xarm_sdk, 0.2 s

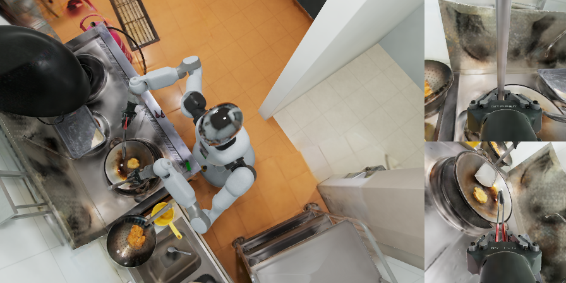R 404 -467 367, 77 34 -54, 63 -22 75, 25. L 549 -143 429, 80 -28 -53, -24 -96 16, 14. Camera 146 160 1754, -11 -16 -98, -82 57 0
right.set_servo_cartesian([404.5, -466.6, 366.8, 125.9, -22.4, 98.8])
right.set_gripper_position(211)
left.set_servo_cartesian([548.7, -142.7, 429.3, 163.7, -56.3, -0.3])
left.set_gripper_position(115)

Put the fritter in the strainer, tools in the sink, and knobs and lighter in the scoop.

right.set_servo_cartesian([409.8, -457.9, 377.8, 130.1, -10.7, 101.0])
right.set_gripper_position(0)
left.set_servo_cartesian([548.4, -143.1, 429.0, 163.8, -56.3, -0.4])
left.set_gripper_position(0)
